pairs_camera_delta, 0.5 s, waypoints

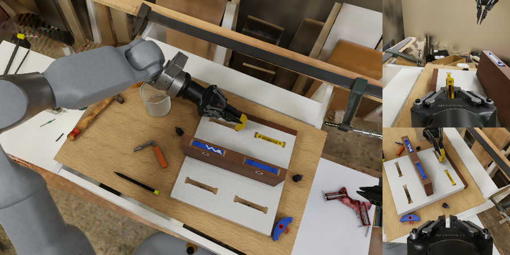R 352 131 581, -36 -5 93, 73 -64 25, 8. L 132 -22 763, 85 48 21, -35 83 -43, 12. Camera 1161, 0 -37 -93

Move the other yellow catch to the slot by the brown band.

R: position x=+0 y=+0 z=+0 rotation rx=-0.1 ry=+0.1 rz=-0.1 | L: position x=-4 y=+6 z=+4 rotation rx=+4.8 ry=+1.9 rz=-0.8 grip=-6
